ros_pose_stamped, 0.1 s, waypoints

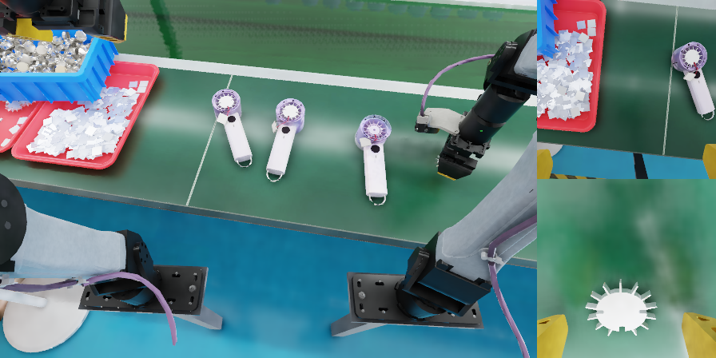R 282 -360 21, -1 0 -100, 87 -50 -1, 70. L 278 277 305, 45 1 -89, 0 -100 -1, 90. Camera -90 -3 549, 51 4 -86, 4 -100 -2
right_pose: {position: {x: 0.2816, y: -0.3603, z: 0.0206}, orientation: {x: -0.866, y: -0.500, z: 0.003, w: 0.002}}
right_gripper: {position: 0.0702}
left_pose: {position: {x: 0.2779, y: 0.2772, z: 0.3049}, orientation: {x: -0.973, y: 0.000, z: -0.231, w: 0.005}}
left_gripper: {position: 0.0896}

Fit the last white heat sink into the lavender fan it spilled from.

right_pose: {position: {x: 0.2815, y: -0.3575, z: 0.0138}, orientation: {x: -0.867, y: -0.498, z: 0.002, w: 0.004}}
right_gripper: {position: 0.0705}
left_pose: {position: {x: 0.2780, y: 0.2770, z: 0.3047}, orientation: {x: -0.973, y: 0.001, z: -0.232, w: 0.005}}
left_gripper: {position: 0.0897}
